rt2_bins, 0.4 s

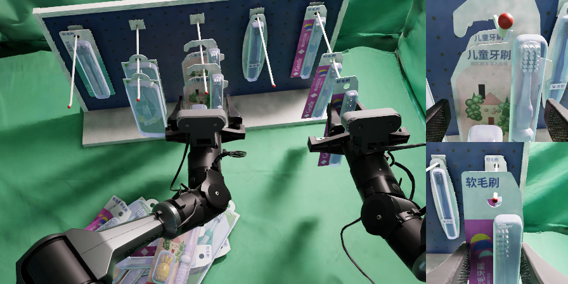R 409 -212 274, 97 11 -22, 11 -99 0, 40. L 461 35 225, 100 3 -8, 3 -100 -3, 83. Camera -8 4 908, 49 2 -87, 0 -100 -2

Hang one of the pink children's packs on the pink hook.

0 128 128 128 128 128 128 182 128 128 127 128 128 128 3
